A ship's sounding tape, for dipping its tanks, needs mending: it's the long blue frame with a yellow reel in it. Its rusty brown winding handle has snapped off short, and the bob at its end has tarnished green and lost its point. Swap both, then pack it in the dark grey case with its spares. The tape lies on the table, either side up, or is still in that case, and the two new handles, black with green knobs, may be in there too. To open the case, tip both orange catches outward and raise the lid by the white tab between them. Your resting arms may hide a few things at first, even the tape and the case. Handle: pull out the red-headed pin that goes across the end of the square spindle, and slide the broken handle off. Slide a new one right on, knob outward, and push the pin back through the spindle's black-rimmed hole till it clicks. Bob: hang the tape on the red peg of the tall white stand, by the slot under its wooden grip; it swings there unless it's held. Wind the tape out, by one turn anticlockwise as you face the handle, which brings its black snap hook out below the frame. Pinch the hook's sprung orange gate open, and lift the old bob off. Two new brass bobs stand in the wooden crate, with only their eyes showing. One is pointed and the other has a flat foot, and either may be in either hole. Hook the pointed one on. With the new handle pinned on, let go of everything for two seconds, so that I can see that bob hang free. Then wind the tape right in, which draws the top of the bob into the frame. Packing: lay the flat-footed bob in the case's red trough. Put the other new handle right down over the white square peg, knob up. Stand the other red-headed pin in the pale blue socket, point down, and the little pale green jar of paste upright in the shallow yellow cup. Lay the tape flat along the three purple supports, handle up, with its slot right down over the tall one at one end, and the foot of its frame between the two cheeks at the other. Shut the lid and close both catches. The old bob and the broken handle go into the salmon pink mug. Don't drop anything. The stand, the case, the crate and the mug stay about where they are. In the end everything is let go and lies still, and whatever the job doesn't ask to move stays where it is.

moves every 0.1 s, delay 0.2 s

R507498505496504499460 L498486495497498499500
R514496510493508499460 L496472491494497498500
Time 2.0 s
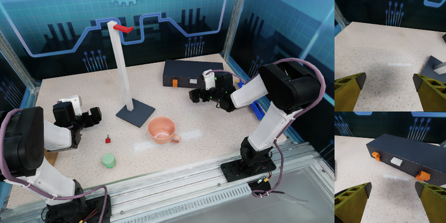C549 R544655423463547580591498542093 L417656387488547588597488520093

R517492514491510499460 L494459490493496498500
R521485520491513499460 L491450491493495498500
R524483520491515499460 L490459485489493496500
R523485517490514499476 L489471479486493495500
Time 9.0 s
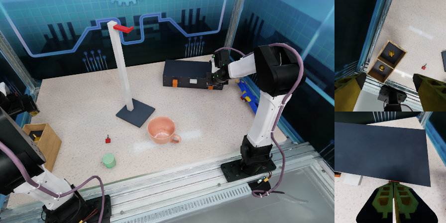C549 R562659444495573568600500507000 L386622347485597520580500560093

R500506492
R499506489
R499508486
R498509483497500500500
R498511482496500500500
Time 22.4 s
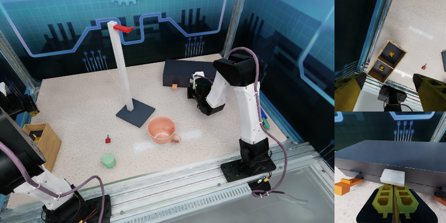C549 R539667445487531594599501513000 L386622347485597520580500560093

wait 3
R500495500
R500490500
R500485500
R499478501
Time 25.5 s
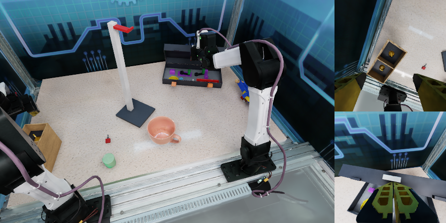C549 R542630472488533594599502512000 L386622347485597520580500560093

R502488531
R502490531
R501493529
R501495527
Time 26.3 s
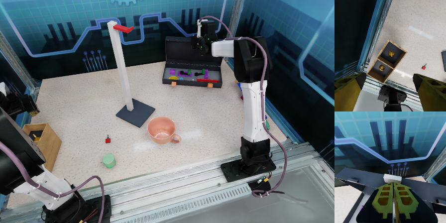C549 R544626490487532594599502513000 L386622347485597520580500560093

R500499511
R501499510
R501499510
R501499511
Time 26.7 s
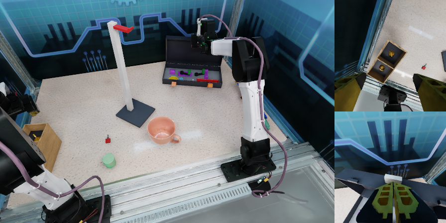C549 R544626494487532594599502513000 L386622347485597520580500560093

R501500511
R501500508
R500500505
R500500503
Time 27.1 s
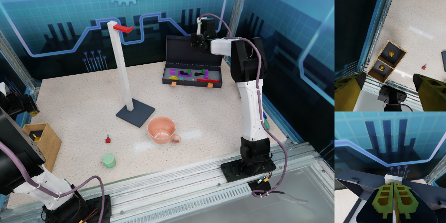C549 R544626496487532594599502513000 L386622347485597520580500560093

R500499503
R500500503
R500500503
R500500502
hold
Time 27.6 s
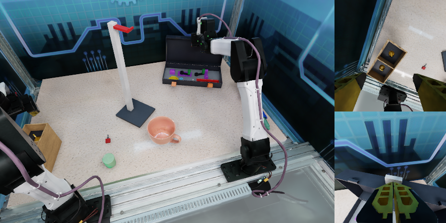C549 R544626497487532594599502513000 L386622347485597520580500560093

hold
hold
R500497494
R501495486
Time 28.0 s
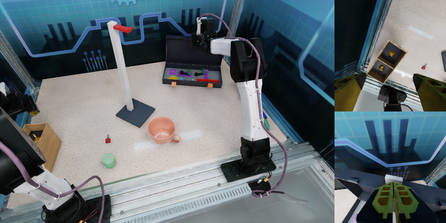C549 R544626497486532594599501514000 L386622347485597520580500560093

R502493478
R503491469
R503488461
R503485457498500500500
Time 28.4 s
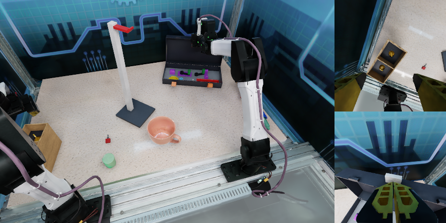C549 R544626495486531594599501514000 L386622347485597520580500560093

R499486457494500499500
R496484459491500499500
R493491459486500498500
R490505455480499498500
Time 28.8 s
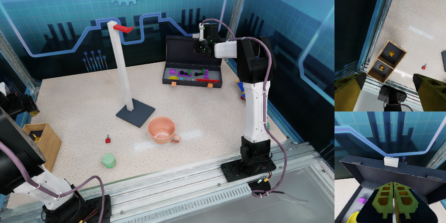C549 R547629485487539591599500514000 L386622347485597520580500560093

R488517452476499497500
R490521451474499497500
R491516451474500497500
R491507453476500497500
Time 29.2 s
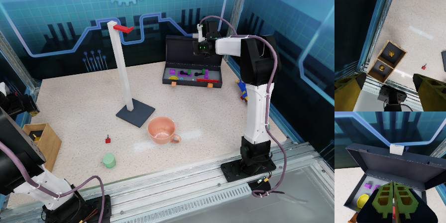C549 R544633476486555582598499517000 L386622347485597520580500560093

R490500456479500498500
R491500458481500498500
R492503461482500499500
R494500469487501500500
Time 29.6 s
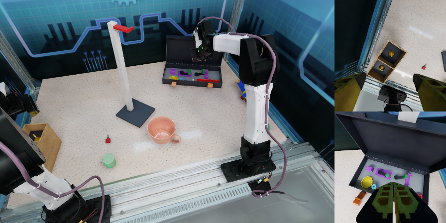C549 R542640465488574567598498519000 L386622347485597520580500560093

R494499473489501500500
R494500476490501500500
R493500477491501500500
R493501479491501500500
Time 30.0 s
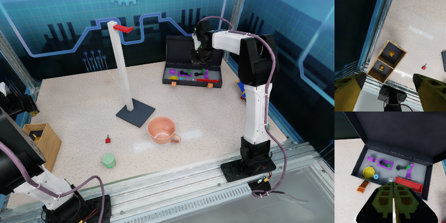C549 R542642459490582557598499520000 L386622347485597520580500560093

R493504479491501500500
R493505480491501499500
R493507480491501499500
R493508481491501499500
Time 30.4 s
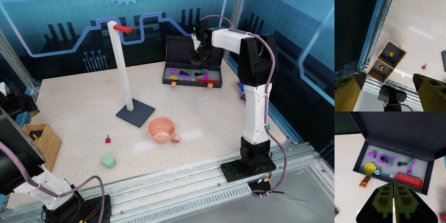C549 R541642456490585552598499520000 L386622347485597520580500560093

R494506483493501500500
R495504486495501500500
R495503488496501500500
R496502488496501500500
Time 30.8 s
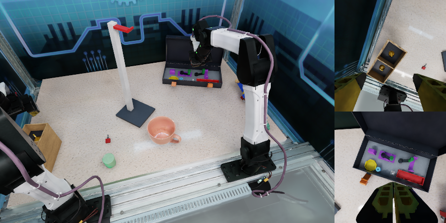C549 R541643454490587548598499521000 L386622347485597520580500560093

R495502488496501500500
R496502490497501500500
R498500493
R501499496
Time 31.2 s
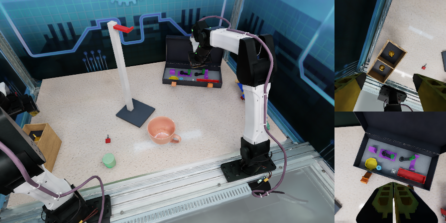C549 R540644453490588546598500521000 L386622347485597520580500560093

R502499498
R502498499
R502498499
R502498499
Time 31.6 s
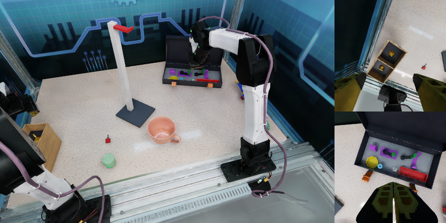C549 R539644452491589545598500520000 L386622347485597520580500560093

R502498499
R502498499
R502498499
R501498499
R501497500
R501496500
R500496501
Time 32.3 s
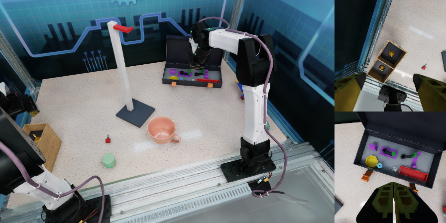C549 R539645451491589545598500520000 L386622347485597520580500560093

R500496501
R500498501
hold
hold
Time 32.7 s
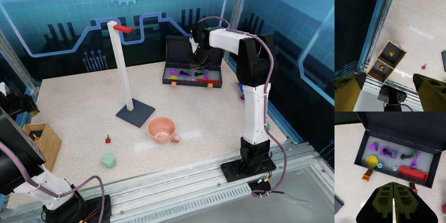C549 R539644451491589545598500520000 L386622347485597520580500560093

R496509506496506500500
R493519512492513500500
R489529517488519499500
R487544518484522498500
R490554509481522497500
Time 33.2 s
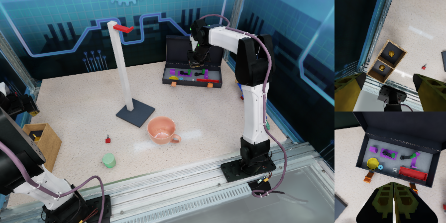C549 R538643454491589545599503514000 L386622347485597520580500560093

R494554504480521496500
R500548498483516496500
R504543494486511496500
R506541488488507496500
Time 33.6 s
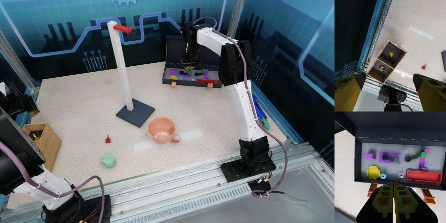C549 R533653461497594535600505495000 L386622347485597520580500560093

R505538491491504496500
R503538495493503497500
R503542495493502497500
R501541493494502497500
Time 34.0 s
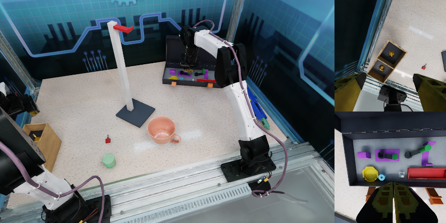C549 R533657460500596529599504489000 L386622347485597520580500560093

R500538493495501497500
R499531492497501498500
R497521493
R496512493
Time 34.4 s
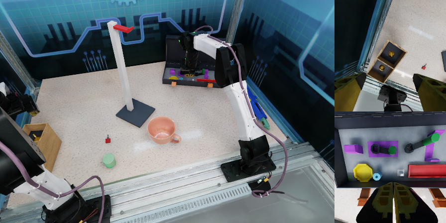C549 R535664457502597524599501488000 L386622347485597520580500560093

R495502493
R495502488
R495503486
R495505484
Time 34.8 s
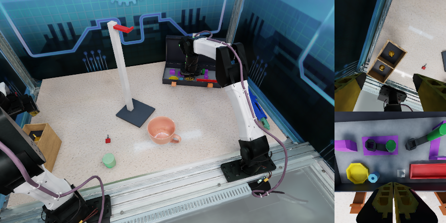C549 R535667456502597525599501488000 L386622347485597520580500560093

R496506482497500498500
R496508483496500498500
R496509485495500498500
R498506490496500498500
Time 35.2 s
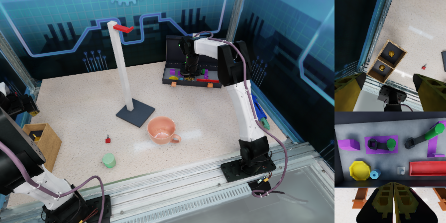C549 R534666454501596528599502488000 L386622347485597520580500560093

R500502492496501498500
R502498493496501498500
R502494495496501499500
R501486499
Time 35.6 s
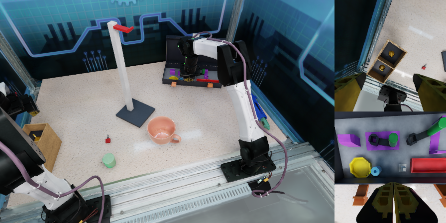C549 R534666452502596526599501488000 L386622347485597520580500560093

R500480502
R502482506500499499500
R504487507500496499500
R506496512502492498500
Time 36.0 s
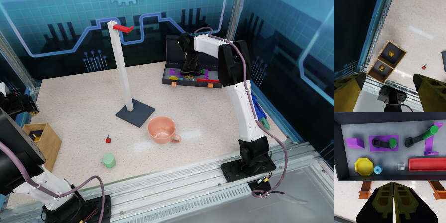C549 R533660453501596527599502488000 L386622347485597520580500560093

R507501516504489498500
R508503519505488498500
R507504518505491499500
R505504517505492499500
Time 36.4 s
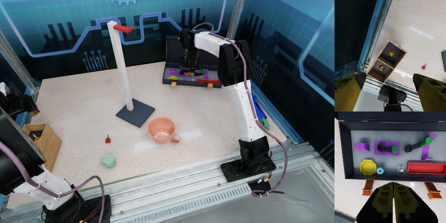C549 R534657455501595530600501494000 L386622347485597520580500560093

R503505516505492499500
R502506516505492499500
R503506516505492500500
R504506516505493500500
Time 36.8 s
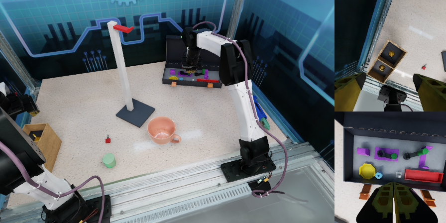C549 R535657459500594534600500501000 L386622347485597520580500560093

R504506516505493500500
R503504515505494500500
R502503512504495501500
R501504509503496501500
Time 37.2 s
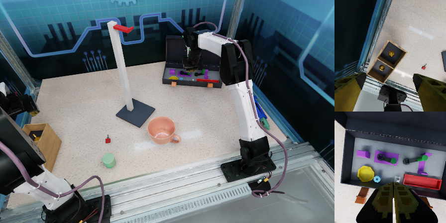C549 R536657462498593537600499506000 L386622347485597520580500560093

R501503507502497501500
R501502507
R501501507
R501501506
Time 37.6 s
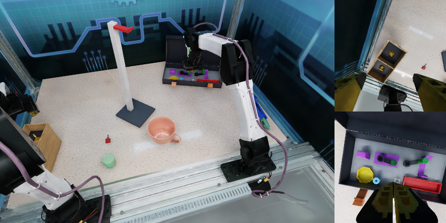C549 R536658463497592538600499509000 L386622347485597520580500560093

R500502504
R499503502
R499503500
R499503500
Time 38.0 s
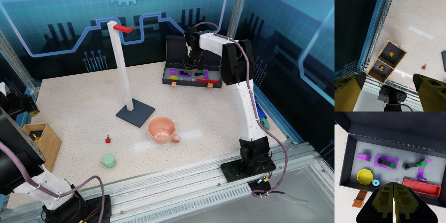C549 R537658464496591540599500510000 L386622347485597520580500560093

R500503499
R500503499
R500503499
R500503499
R500503499
R500503499
R500503499
R504507495496506500523
R507511491492512500523
R511515487488517500515
R513518484486519500500
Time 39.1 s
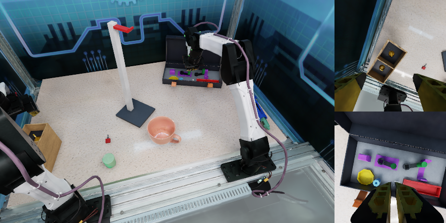C549 R537657464496591540600501509015 L386622347485597520580500560093

R512517485488516499500
R513517485489514498500
R512515488490512498500
R511512491492510498500
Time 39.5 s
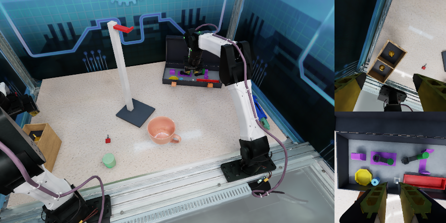C549 R538661462498594533600503497023 L386622347485597520580500560093

R510512493494507498500
R509513494495506497500
R507513494495505497500
R507516493495504497500
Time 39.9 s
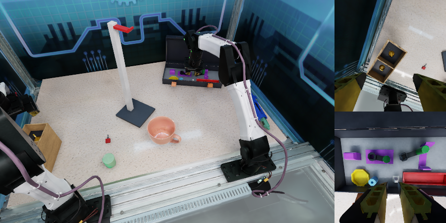C549 R539662461500595530600503491023 L386622347485597520580500560093

R507518494495504497500
R507518494495503497500
R507517494495503497500
R507517494496503497500
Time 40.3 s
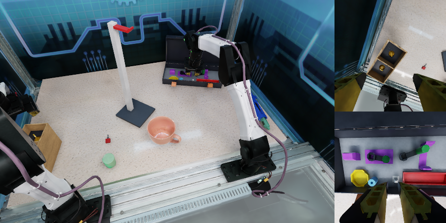C549 R539663461500596529599503490023 L386622347485597520580500560093

R507516494496503497500
R507515494496503497500
R506511497497503498500
R506510497497503498500
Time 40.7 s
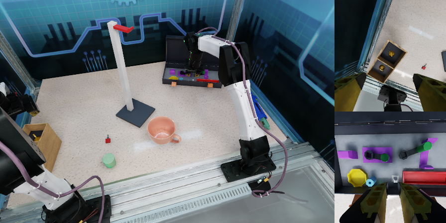C549 R539665460500596528599503490023 L386622347485597520580500560093

R506509497498503498500
R505505498498502498500
R503501498
R501499499
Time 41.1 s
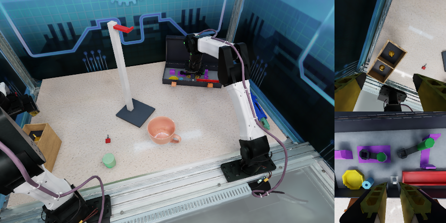C549 R540667460502597526599501488023 L386622347485597520580500560093

R500498499
R500496500
R500496500
R499496501
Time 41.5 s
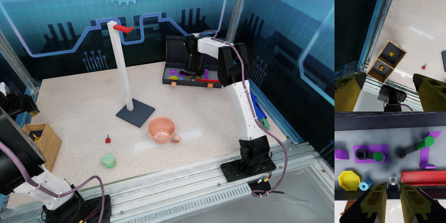C549 R541668459503597525599500487023 L386622347485597520580500560093

R499496501
R499497501
hold
hold
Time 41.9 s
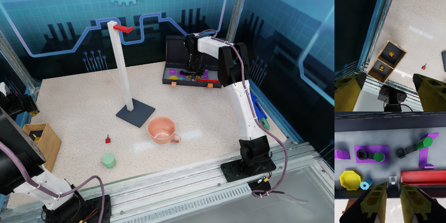C549 R541667460503597525599500487023 L386622347485597520580500560093

hold
R500503500
R500506500
R500508500
R500512499
R501512499
R501515499
R500515500501500500500
R500514501
R499511502
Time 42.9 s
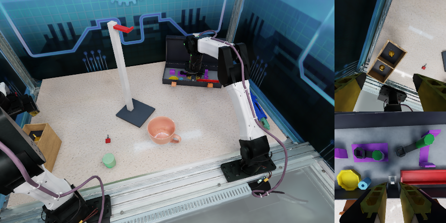C549 R541669459503597524599500487023 L386622347485597520580500560093

R499506504503500501500
R499506504
R499506503
R499503503
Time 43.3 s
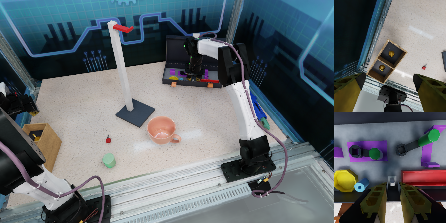C549 R541671458504597524599500487023 L386622347485597520580500560093

R499501503
R499499502
R500498501
R500497500
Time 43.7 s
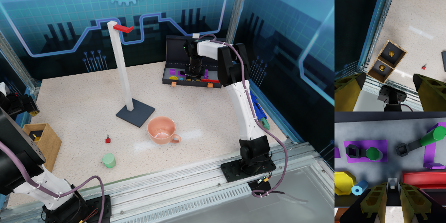C549 R541673459503597525599500487023 L386622347485597520580500560093

R500497499
R501496499
R501497498
R501496498
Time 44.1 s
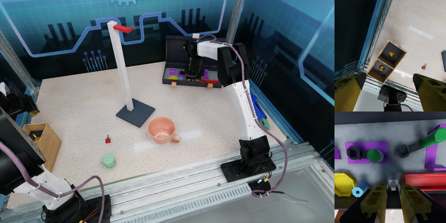C549 R541673459503597526599501487023 L386622347485597520580500560093

R501497499
R501497499500500500477
R501497498500500500477
R500496499500500500492
R500496499500500500491
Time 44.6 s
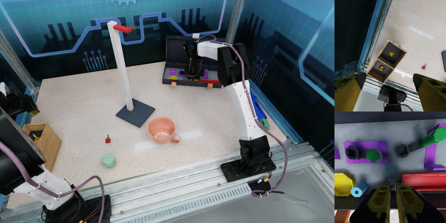C549 R541673459503596526599500487009 L386622347485597520580500560093

R500496499500500500491
R499496500
R499496500
R499496500
R499496500
R499496501
R499496500
R499496500
R499497500
R499497500
R500497501
R499497500
R500497500
R500497500
R498497497
R498497495
R498497492
R499497491
R499498493
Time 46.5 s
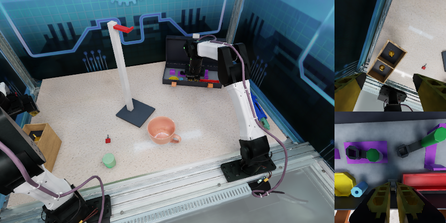C549 R541673458503597526599500487010 L386622347485597520580500560093

R498499495
R497499496
R497499496
R496499496503499500491
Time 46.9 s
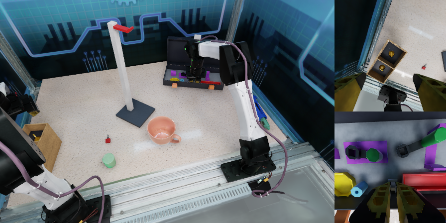C549 R542672455503597524599500486010 L386622347485597520580500560093

R495499497503499500491
R495499499503499500491
R494500501503498500491
R494500503503498500491
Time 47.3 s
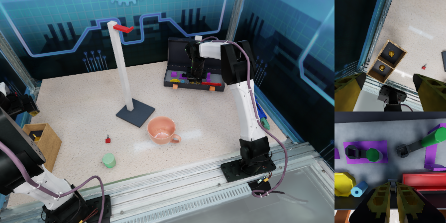C549 R543672452504597523599500485010 L386622347485597520580500560093

R494500504503498500491
R494500504503498500491
R494500504503498500491
R495500503503498500491
R495500504503498500491
R495499504503498500491
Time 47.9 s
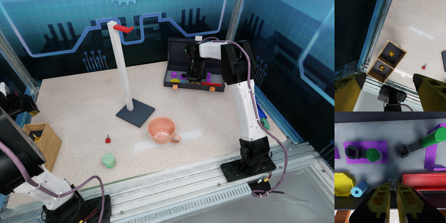C549 R543672452504597523599500485010 L386622347485597520580500560093

R495499504
R496499504
R497499504
R498499504
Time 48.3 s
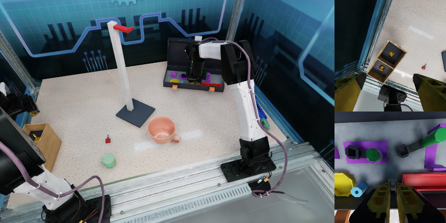C549 R542673452504597524599500485010 L386622347485597520580500560093

R499498504
R500498504
R500498503
R500498503
R500498503
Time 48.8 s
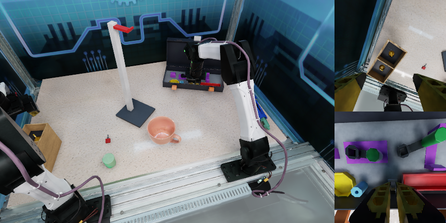C549 R541673452504597524599500486010 L386622347485597520580500560093

R500498503
R500498502
R500498502
R500498502
